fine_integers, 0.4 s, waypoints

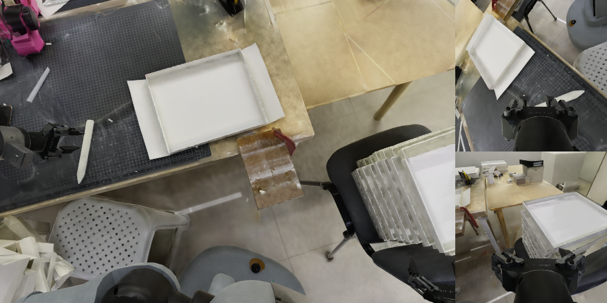R 295 -353 123, 77 19 -61, 24 -97 0, 102. L 249 611 120, 42 -29 -86, -89 8 -46, 42. Camera 113 122 1114, 25 10 -96, 37 -93 0
29515,-35323,12342,-27059,-3250,-13407,10180,24899,61081,11959,-18904,22100,-7671,4214

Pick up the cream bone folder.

29515,-35323,12342,-27059,-3250,-13407,10180,22790,61718,10582,-13421,25030,-4448,4088
